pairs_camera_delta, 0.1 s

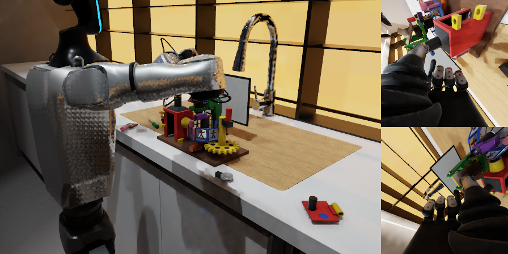R 13 -126 868, 53 54 65, 5 75 -66, 24, tips -6 -76 142, -4 -116 143, 3 -82 91, 19 -84 92, 32 -91 85. L -58 -105 1006, 62 49 -62, 77 -22 60, 28, tips -4 81 138, -2 124 140, 6 89 85, 19 95 85, 32 100 78. Camera 378, 0 -94 -33

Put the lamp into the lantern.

R: position x=+0 y=+0 z=+0 grip=+4 thumb thumb_x=+0 thumb_y=+0 thumb_z=+0 index index_x=+0 index_y=+0 index_z=+0 | L: position x=-3 y=+4 z=+9 rotation rx=+1.3 ry=-0.8 rz=+0.2 grip=-1 thumb thumb_x=+0 thumb_y=+1 thumb_z=+0 index index_x=+0 index_y=+0 index_z=+0 middle middle_x=+0 middle_y=+0 middle_z=+0 ring ring_x=+0 ring_y=+0 ring_z=+0
